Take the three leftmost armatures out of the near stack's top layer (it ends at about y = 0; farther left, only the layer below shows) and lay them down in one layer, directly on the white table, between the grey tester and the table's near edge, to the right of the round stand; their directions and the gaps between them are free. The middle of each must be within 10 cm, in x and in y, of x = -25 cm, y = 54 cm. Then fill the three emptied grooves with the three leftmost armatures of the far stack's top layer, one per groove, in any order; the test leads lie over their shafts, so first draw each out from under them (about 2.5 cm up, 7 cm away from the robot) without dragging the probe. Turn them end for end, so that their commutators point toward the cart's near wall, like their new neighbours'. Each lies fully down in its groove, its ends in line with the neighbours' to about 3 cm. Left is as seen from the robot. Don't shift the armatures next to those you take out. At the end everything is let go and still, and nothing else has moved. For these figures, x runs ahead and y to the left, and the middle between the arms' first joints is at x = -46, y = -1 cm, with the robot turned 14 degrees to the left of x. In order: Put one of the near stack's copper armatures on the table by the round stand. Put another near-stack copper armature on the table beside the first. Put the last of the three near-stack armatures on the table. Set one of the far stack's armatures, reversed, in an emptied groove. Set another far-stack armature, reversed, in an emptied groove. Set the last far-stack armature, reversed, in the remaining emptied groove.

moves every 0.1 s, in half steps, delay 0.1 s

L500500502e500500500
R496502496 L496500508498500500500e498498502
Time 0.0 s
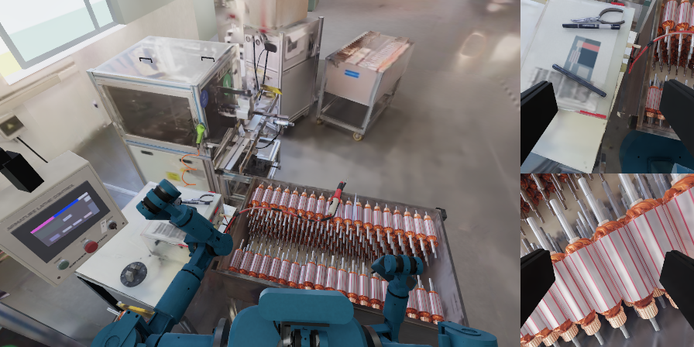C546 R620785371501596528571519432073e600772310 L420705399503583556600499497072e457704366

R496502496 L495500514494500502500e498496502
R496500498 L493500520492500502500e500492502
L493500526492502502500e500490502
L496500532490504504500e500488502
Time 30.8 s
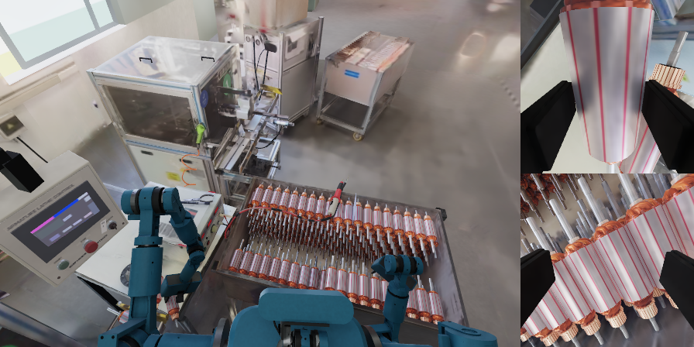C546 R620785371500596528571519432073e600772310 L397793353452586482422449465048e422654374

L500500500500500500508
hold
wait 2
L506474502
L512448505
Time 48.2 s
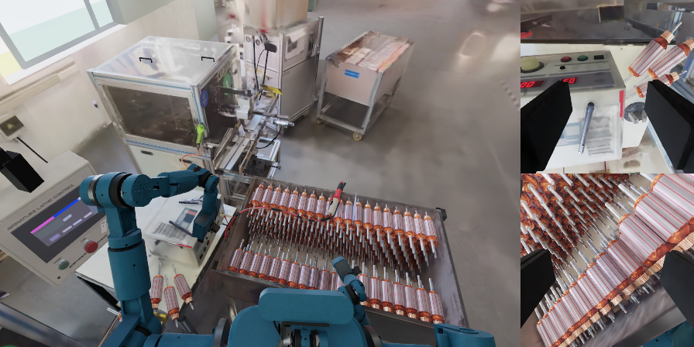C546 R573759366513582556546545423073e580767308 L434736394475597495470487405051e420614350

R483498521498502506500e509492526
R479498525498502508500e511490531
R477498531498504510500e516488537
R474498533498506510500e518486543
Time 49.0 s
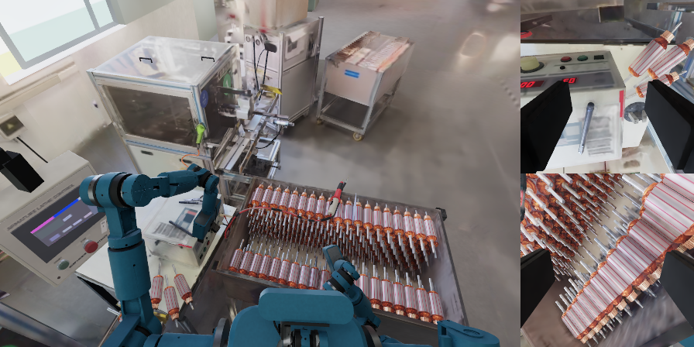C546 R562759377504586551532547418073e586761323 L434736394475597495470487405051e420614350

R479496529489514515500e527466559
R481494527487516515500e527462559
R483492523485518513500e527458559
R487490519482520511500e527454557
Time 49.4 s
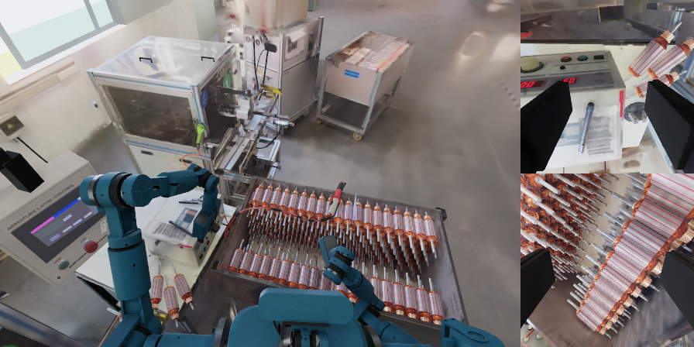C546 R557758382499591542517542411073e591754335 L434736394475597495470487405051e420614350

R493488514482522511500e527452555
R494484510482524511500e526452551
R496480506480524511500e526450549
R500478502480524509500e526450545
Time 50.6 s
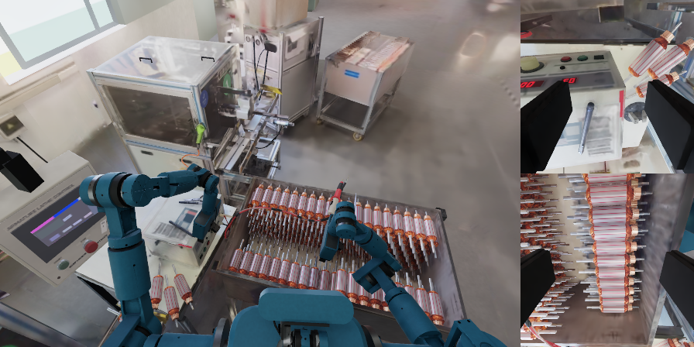C546 R555746381494600505466502406073e604726358 L434736394475597495470487405051e420614350

R502490498496506500500e504488506
Re502496502
hold
hold
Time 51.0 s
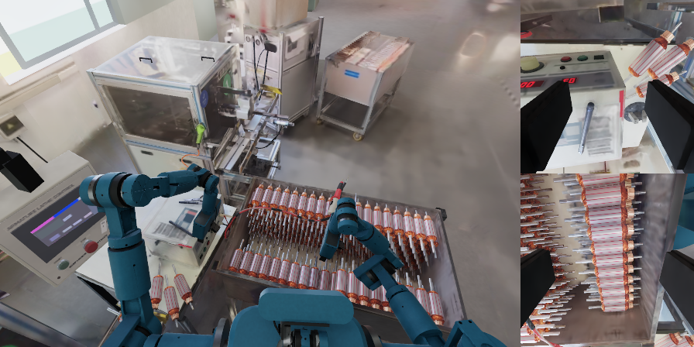C546 R555745381494600503463501407073e605724359 L434736394475597495470487405051e420615351

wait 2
L510508510504498496500e498504504
L540526536509486488500e503520520
L575548573515470475500e510544540
L607566607520458465500e515566555
L628576636526446457500e519584563
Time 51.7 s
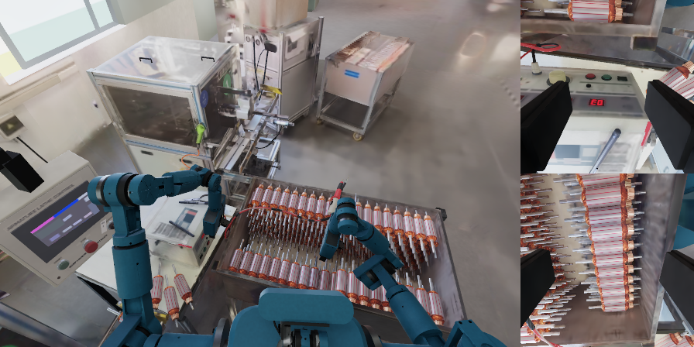C546 R555745381494600503463501407073e605724360 L450744410493600503489502401051e422624358

L638578660528436451500e521602567
L630574674528426447500e523618565
L615568681525422443500e525628559
L590560678523420441500e524632551
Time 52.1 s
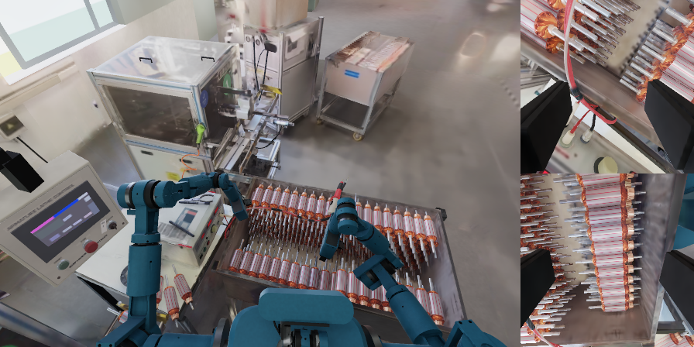C546 R555745381494600503463501407073e605724360 L478758447525592531546517413051e426646370

L560554665521420445500e522632539
L531548643518424449500e519626527
L508542618514432453500e517614517
L494534588512444459500e514596507
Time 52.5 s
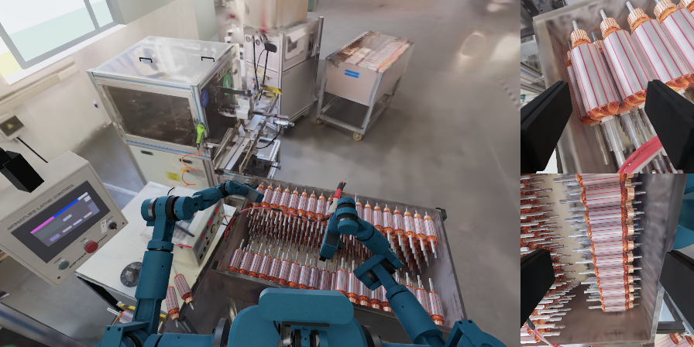C546 R555745381494600503463501407073e605724360 L486766477532575558586502450051e430668376

L487528559509458472500e510570504
L489520531503476484500e508542500
L497508512502494494500e504516500
hold
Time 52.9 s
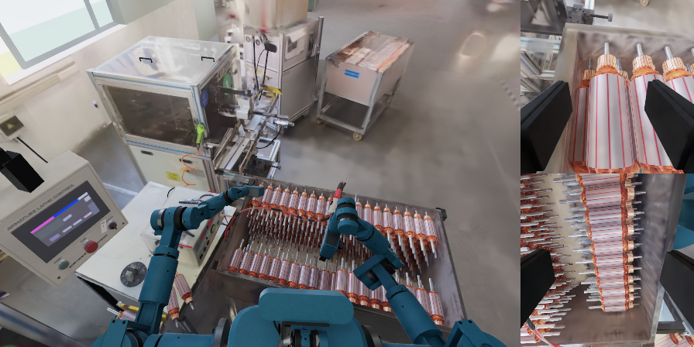C546 R555745381494600503463501407073e605724360 L484769489529566570595486473051e432681377

hold
hold
hold
hold
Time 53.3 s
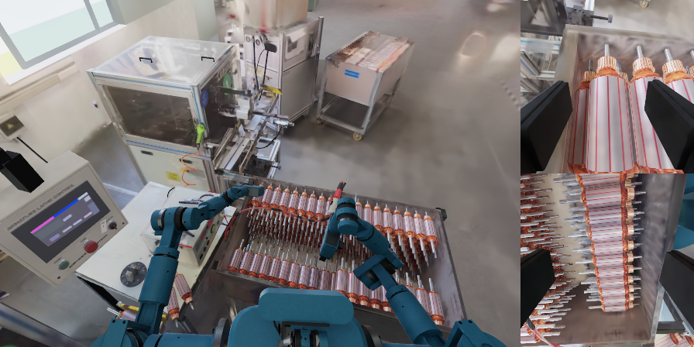C546 R555745381494600503463501407073e605724360 L484770489529566569595486473051e432682377

hold
L502512498
L502522498
L502526498500498502500
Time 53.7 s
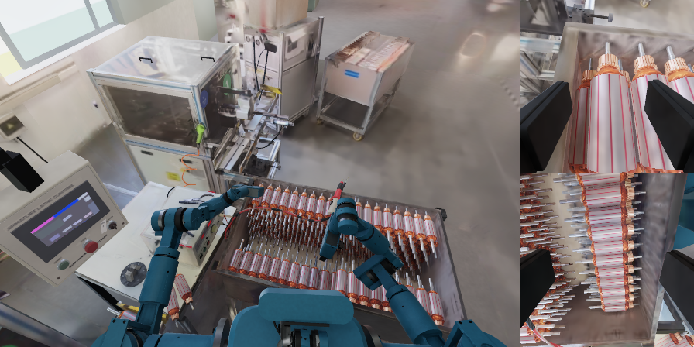C546 R555745381494600503463501407073e605724360 L484772488529566569595486473051e433684377

L502526500
L506528500
L502520500
L502518498
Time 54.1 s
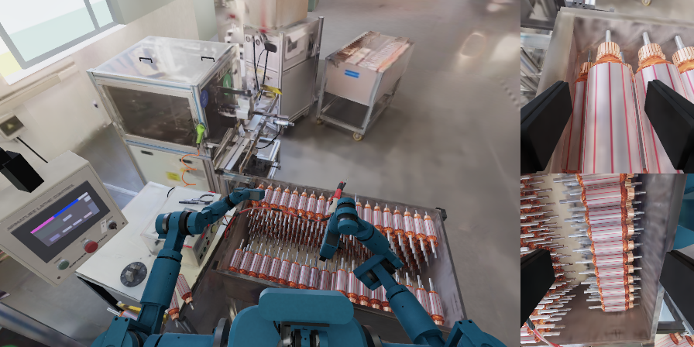C546 R555745381494600503463501407073e605724360 L485777488528566570596487474051e434688377

L502520498
L502518500
L502516500
L502512500
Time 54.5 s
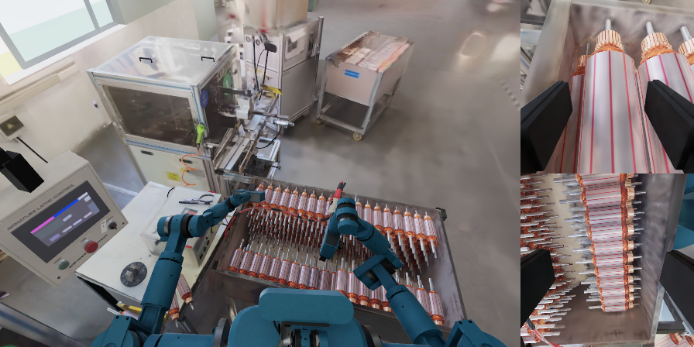C546 R555745381494600503463501407073e605724360 L485780488528566570596487474051e435692376

L502510498
L502508498
L500506500
L500502500500500500460
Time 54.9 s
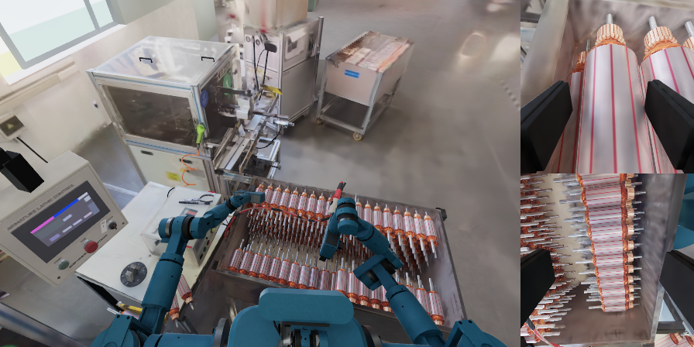C546 R555745381494600503463501407073e605724360 L485782489528566570596487474051e436694376

L500500500500500500460
L500502500500500500460
L500502500500500500460
L500500498500500500460
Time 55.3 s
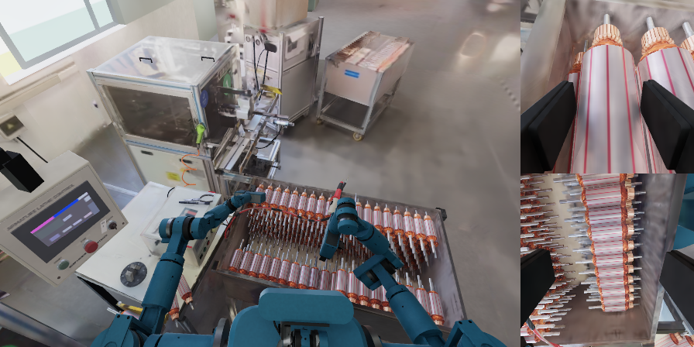C546 R555745381494600503463501407073e605724360 L486781488528565570596487474045e434694376

L498478502508500498490
L498456504514498495490
L503454512520496493490
L505452526530496491490
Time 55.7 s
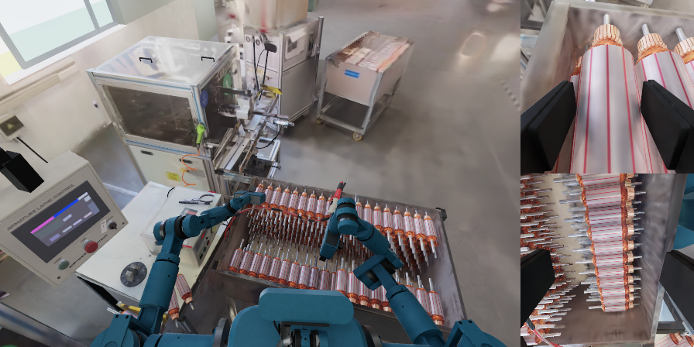C546 R555745381494600503463501407073e605724360 L486778488528560575596488473045e429694377

L503460532522496493490
L502464536510496496490
L502456542508498502490
L504456542506500504490
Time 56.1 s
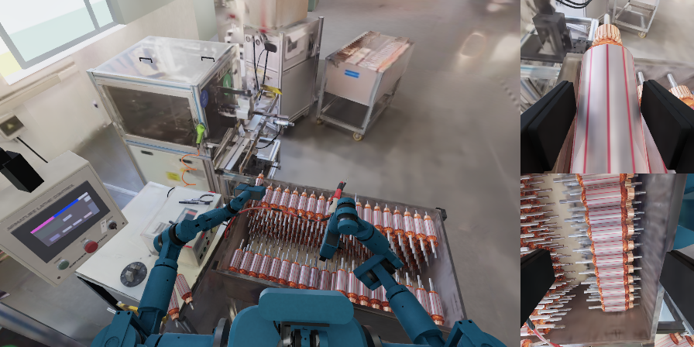C546 R555745381494600503463501407073e605724360 L487769495529549582596489474045e425700376

L503448532
L501440522
L497438516498500502490
L495436512
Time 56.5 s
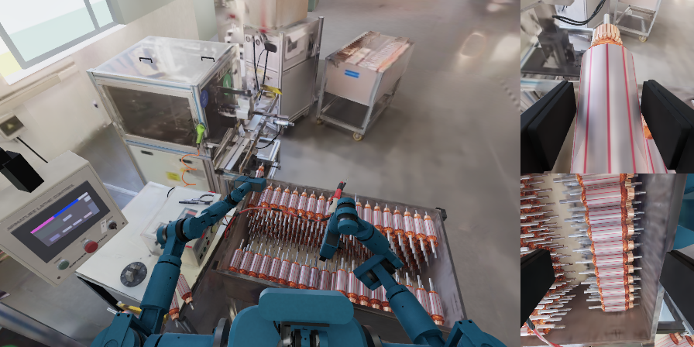C546 R555745381494600503463501407073e605724360 L487758501528549582596490474045e431692377

L502428498498508506490
L511428481496516506490
L520424463496524508490
L526422451496530510490
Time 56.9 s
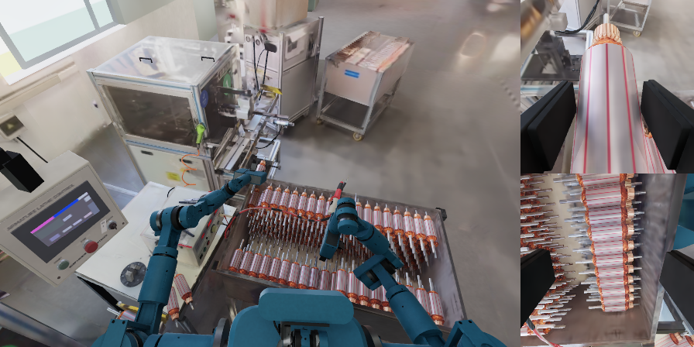C546 R555745381494600503463501407073e605724360 L490745496534553577593494463045e428675377

L528420447496532510490
L526420447496532510490
L524430455496528510490
L520438461496524508490
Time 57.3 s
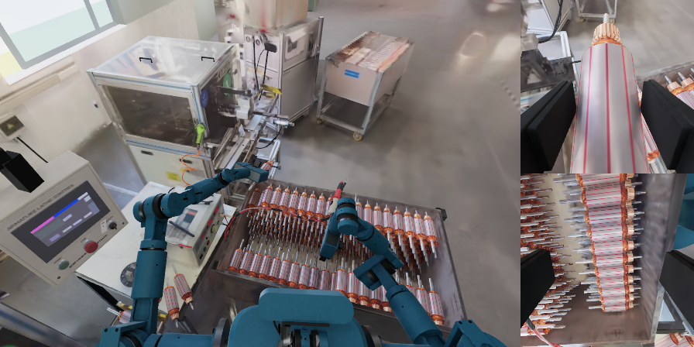C546 R555745381494600503463501407073e605724360 L496731485547559565582499442045e422660376

L511464479498514504490
L502484498
L500496502
hold
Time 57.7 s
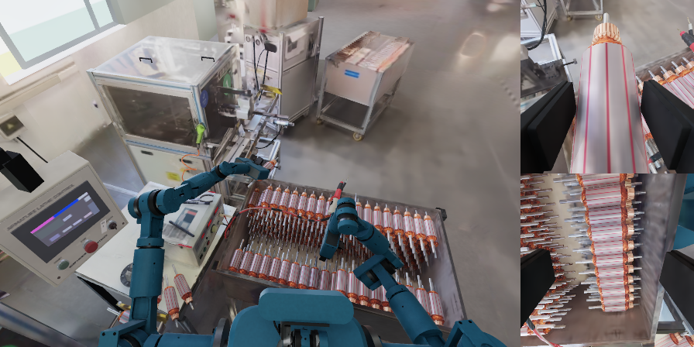C546 R555745381494600503463501407073e605724360 L497726482550561562578501437046e421656374

hold
L525514479498510502490e502506502
L586558412492536508490e510524506
L652602327489568515490e518544509
L688618249487594513490e527562511
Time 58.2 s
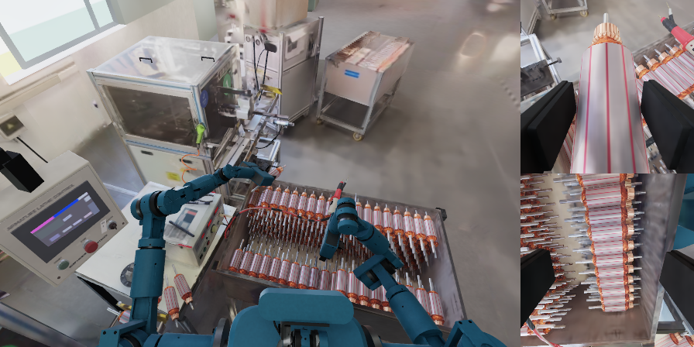C546 R555745381494600503463501407073e605724360 L509734469557565550564502423046e422659375

L612568337490558506490e516542505
L600550317492562502490e516546505
L622548234498594498490e520562505
L581532310494560494490e516544503
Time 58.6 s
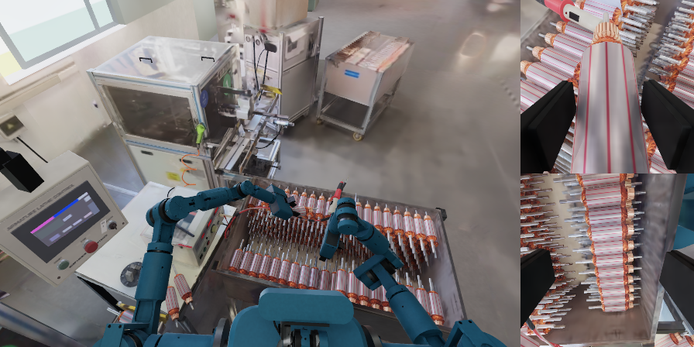C546 R555745381494600503463501407073e605724360 L541753413570571498499498400046e426670376

L553510343498552492490e512540501
L548500320504566490490e514546501
L537496352500548490490e512536499
L512496449500516494490e502514500
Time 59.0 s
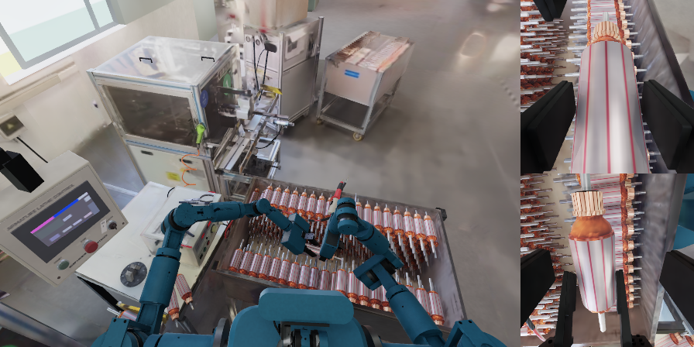C546 R555745381494600503463501407073e605724360 L550753383570567473464500407046e430678377

L502500492
hold
hold
hold
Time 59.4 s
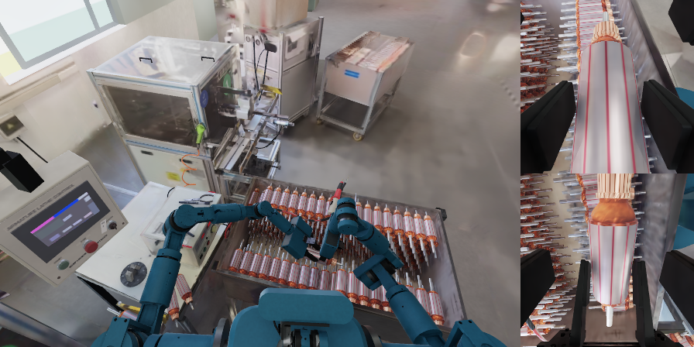C546 R555745381494600503463501407073e605724360 L550753382570566472462500407046e430679377

hold
L498486504
L496472508
L496460510
L496454508
L498456504
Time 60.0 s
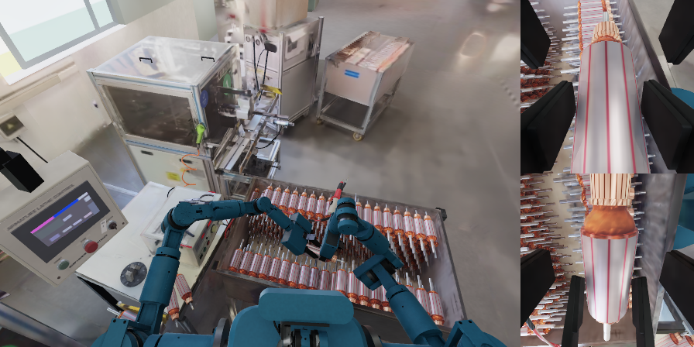C546 R555745381494600503463501407073e605724360 L549747383570566472462500407046e429676376

L500462502
L502474500
L502482500
L500492500
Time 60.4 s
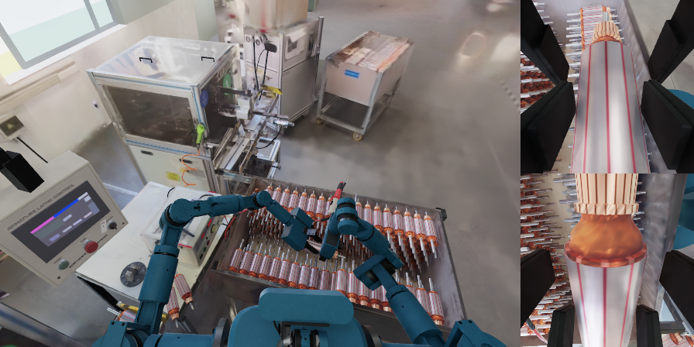C546 R555745381494600503463501407073e605724360 L549740384570566472462501407046e429671376

hold
hold
hold
hold
R500500500500500500460
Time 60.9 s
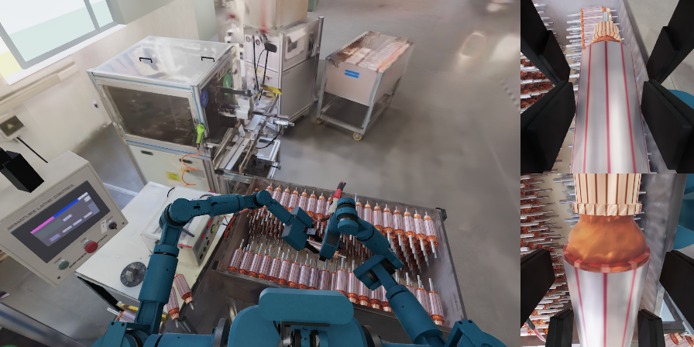C546 R555745381494600503463501407073e605724360 L549740384570566472462501407046e429671376

R500500500500500500460
R500500500500500500460
R500500498500500500460
R500500500500500500460
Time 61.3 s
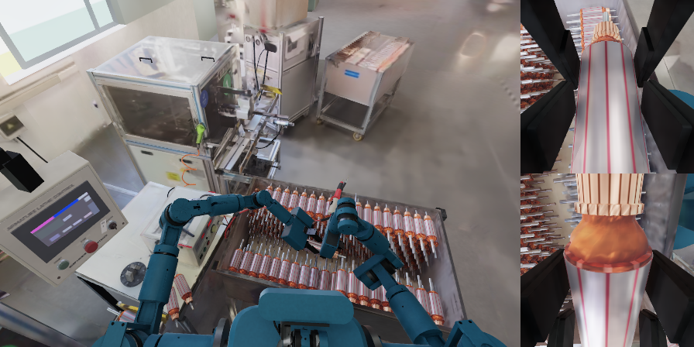C546 R555745381494600503463501407047e605724360 L549740384570566472462500407046e429671376

R500500500500500500460
hold
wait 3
L500500500500500500514
L500500500500500500507
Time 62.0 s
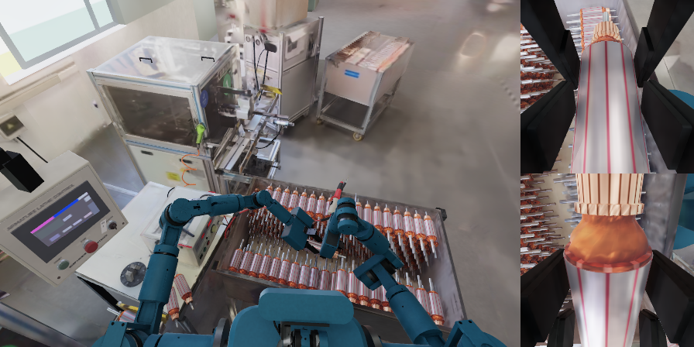C546 R555745381494600503463501407047e605724360 L549739384570566472462500407047e429671376

hold
hold
hold
hold
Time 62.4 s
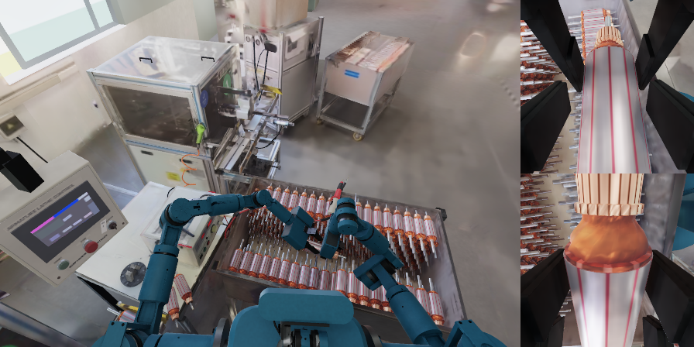C546 R555745380494600503463500407047e605724359 L549739384570565472462501407053e428669376

hold
L488478507
L475458513
L465436532
L462422544
L466428544
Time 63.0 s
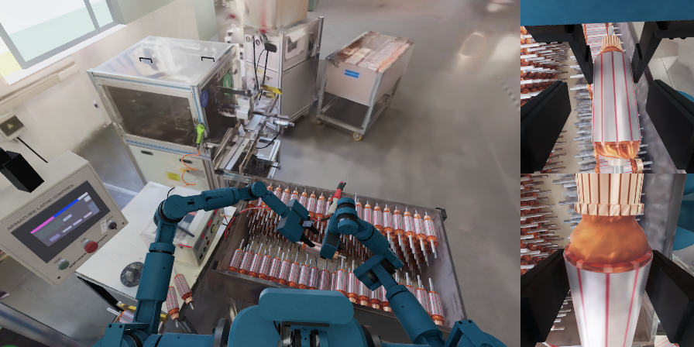C546 R555745380494600503463500407047e605724359 L544729388570566472462500407053e425665376

L472442537
L485470521
L498492506
hold
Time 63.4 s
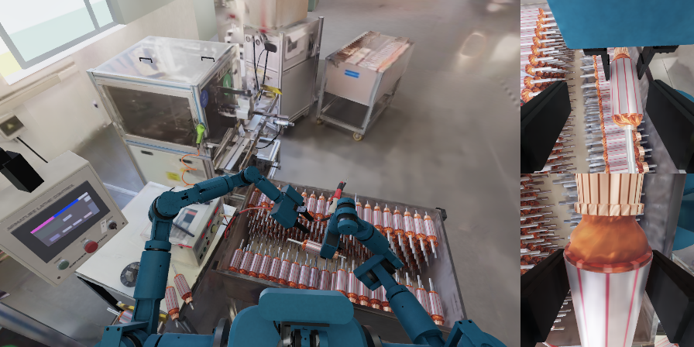C546 R555745380494600503463500407047e605724359 L539719394570565472463501407053e423660375

hold
L500504510498496500500e502502500
L506520540494480502500e504510502
L508542576488462503500e506520504
L505562608482446503500e508530506
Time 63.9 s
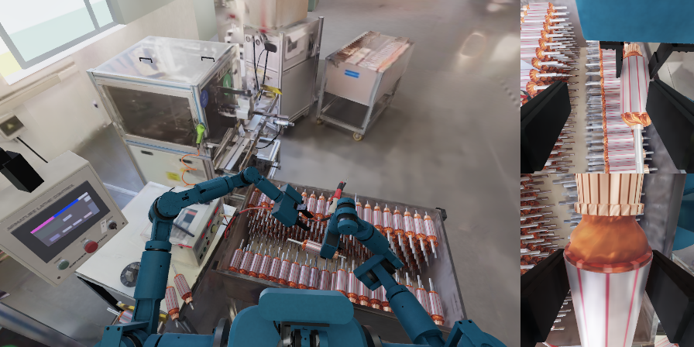C546 R555745380494600503463500407047e605724359 L540722400573565478473497404053e423662375

L492580639480432503500e510538508
L474594661480424503500e510544508
L450604673480418501500e512548507
L428610676482414499500e512552505
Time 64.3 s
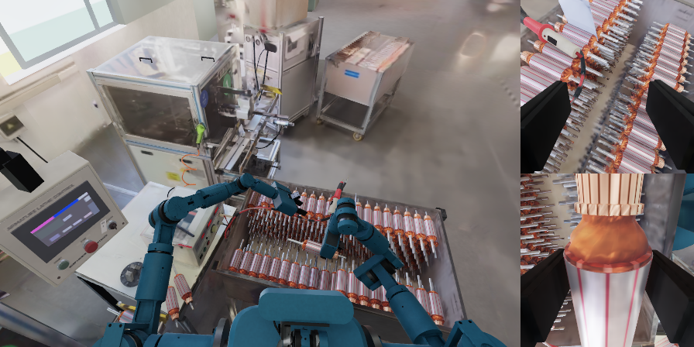C546 R555745380494600503463500407047e605724359 L537738432576565509526483405053e425670377

L404608669484414499500e512554505
L387602655488416497500e510552504
L378588636494424496500e508548502
L379574610498434496500e508542502
